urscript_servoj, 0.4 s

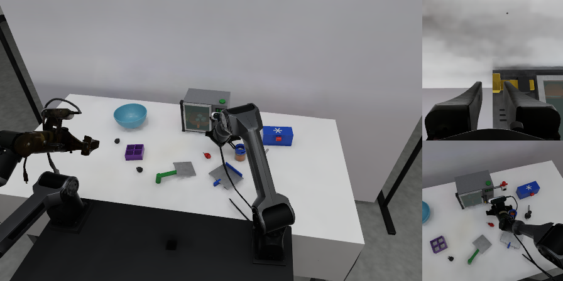R joints 25 139 -75 57 -26 -36, 511 -106 50, 79 1 -62, 0 100 1, 23. L joints -7 9 -27 -3 60 4, 128 282 285, 78 -14 -61, 17 99 -2, 96. Camera -498 -229 888, 75 13 -65, 18 -98 0
servoj([0.4280, 2.4186, -1.3151, 1.0019, -0.4498, -0.6243]) # right
rq_move(195) # right
servoj([-0.1174, 0.1497, -0.4746, -0.0539, 1.0488, 0.0780]) # left
rq_move(9) # left

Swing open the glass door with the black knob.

servoj([0.4005, 2.2234, -1.1657, 0.9803, -0.4716, -0.5877]) # right
rq_move(193) # right
servoj([-0.2073, 0.5251, -0.5034, -0.1662, 0.8605, 0.1613]) # left
rq_move(41) # left
